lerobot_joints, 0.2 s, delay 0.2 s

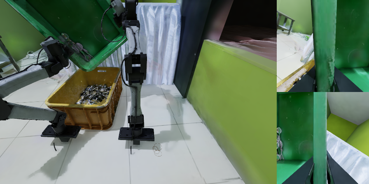R joints 8 97 124 -16 -31 -27, 437 -78 687, 75 63 17, 46 -70 54, 16. L joints -24 49 50 8 -50 -27, 298 238 510, 89 44 10, 31 -77 56, 16. Camera -450 -256 732, 81 3 -58, 4 -100 0
{"right_j1.pos": 8.4, "right_j2.pos": 96.6, "right_j3.pos": 123.9, "right_j4.pos": -15.7, "right_j5.pos": -31.1, "right_j6.pos": -27.4, "right_grip.pos": 17, "left_j1.pos": -24.4, "left_j2.pos": 48.7, "left_j3.pos": 50.5, "left_j4.pos": 7.6, "left_j5.pos": -50.2, "left_j6.pos": -26.7, "left_grip.pos": 16}

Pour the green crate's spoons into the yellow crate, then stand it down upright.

{"right_j1.pos": 10.6, "right_j2.pos": 96.0, "right_j3.pos": 123.0, "right_j4.pos": -4.6, "right_j5.pos": -31.8, "right_j6.pos": -26.8, "right_grip.pos": 0, "left_j1.pos": -18.3, "left_j2.pos": 50.6, "left_j3.pos": 47.2, "left_j4.pos": 29.4, "left_j5.pos": -43.6, "left_j6.pos": -22.1, "left_grip.pos": 0}
